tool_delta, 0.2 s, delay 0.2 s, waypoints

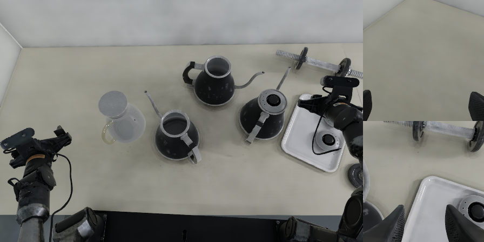R 410 694 364, 16 74 66, 98 -5 -18, 41. L -435 689 249, -39 57 72, 88 0 48, 98. Camera 869, -3 92 40, 100 3 0

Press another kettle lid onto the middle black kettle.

R473559543488499512501 L500501500500500500501
